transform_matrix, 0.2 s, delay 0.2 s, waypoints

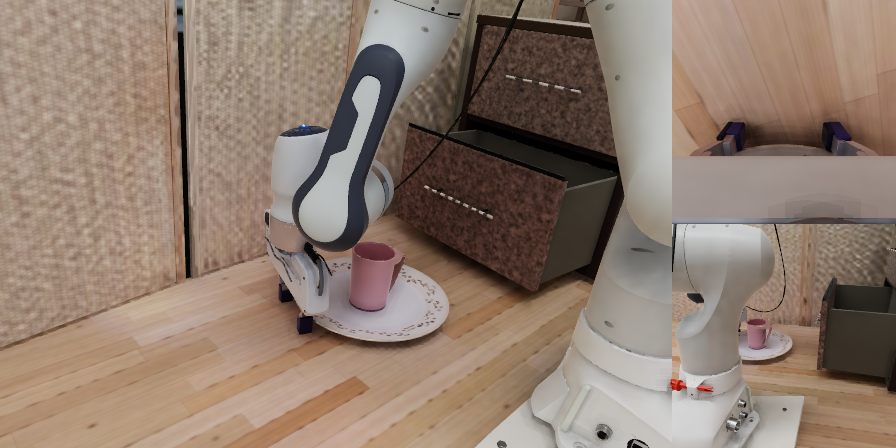R 432 168 17, -2 -2 -100, 95 -30 -1, 79. Camera -153 626 505, 68 -62 -41, -64 -76 9
matrix: 0.298 0.954 -0.016 0.432 0.954 -0.298 -0.016 0.168 -0.021 -0.011 -1.000 0.017; gripper: 0.079

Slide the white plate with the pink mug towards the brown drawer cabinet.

matrix: 0.278 0.961 -0.001 0.420 0.961 -0.278 -0.004 0.143 -0.004 0.001 -1.000 0.026; gripper: 0.080
